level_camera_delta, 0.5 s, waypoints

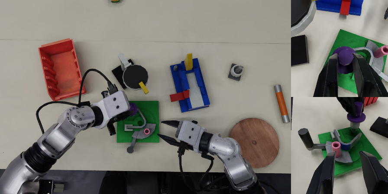R 48 761 79, -87 39 30, 34 2 94, 31. L -44 756 134, 70 66 26, 37 -2 -93, 17. Camera 851, 0 98 21, 100 0 0

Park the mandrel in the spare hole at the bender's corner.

R500500500500500500501 L483500513499489504486
